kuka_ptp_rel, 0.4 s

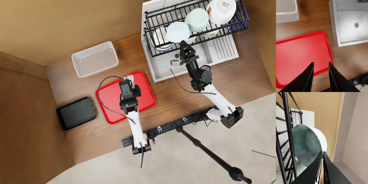R joints 20 88 74 40 9 -101, 458 -111 502, 89 16 42, -42 2 91, 4. L joints -3 92 97 -73 13 2, 353 187 263, 36 -26 -90, -20 -96 20, 31. Camera 267 185 1306, 5 -1 -100, -34 -94 -1

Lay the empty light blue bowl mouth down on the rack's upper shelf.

R: PTP_REL {A1 0.01, A2 0.05, A3 -0.26, A4 0.80, A5 0.13, A6 0.00}
R: GRIP(1.2)
L: GRIP(32.1)
